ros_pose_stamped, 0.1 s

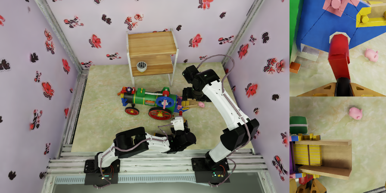R 299 -225 233, 21 -21 -95, -18 -97 17, 88. L 233 -167 92, 92 -28 -28, -15 -90 41, 13. Camera -129 44 961, 53 1 -85, -1 -100 -2
right_pose: {position: {x: 0.2986, y: -0.2250, z: 0.2329}, orientation: {x: 0.985, y: -0.080, z: 0.117, w: 0.098}}
right_gripper: {position: 0.0875}
left_pose: {position: {x: 0.2328, y: -0.1669, z: 0.0916}, orientation: {x: 0.797, y: 0.056, z: 0.560, w: 0.217}}
left_gripper: {position: 0.0126}

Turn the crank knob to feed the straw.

right_pose: {position: {x: 0.2984, y: -0.2252, z: 0.2328}, orientation: {x: 0.985, y: -0.080, z: 0.116, w: 0.098}}
right_gripper: {position: 0.0881}
left_pose: {position: {x: 0.2350, y: -0.1695, z: 0.1238}, orientation: {x: 0.778, y: 0.086, z: 0.571, w: 0.248}}
left_gripper: {position: 0.0090}
